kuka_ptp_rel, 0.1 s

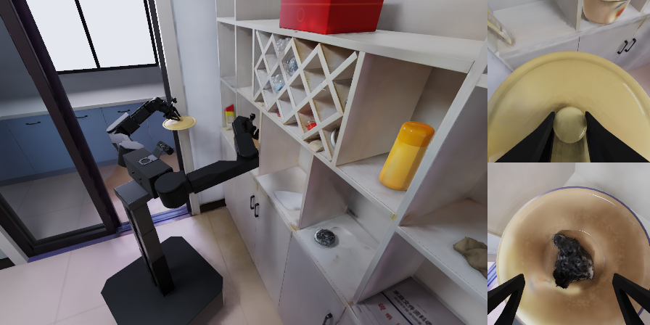R joints -98 19 84 -74 -86 -41 68, 744 -69 -261, 56 15 -82, 25 -97 0, 95. L joints 68 -77 -40 86 104 -35 -74, 540 403 -218, 53 -55 -64, -72 -70 0, 32. Torso joints 120. Base. Camera -231 -947 440, 60 57 -56, 69 -72 0

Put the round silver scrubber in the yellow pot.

R: PTP_REL {A1 -0.22, A2 3.44, A3 -1.42, A4 -7.16, A5 -0.59, A6 -0.10, A7 -0.15}
R: GRIP(95.9)
L: GRIP(11.8)
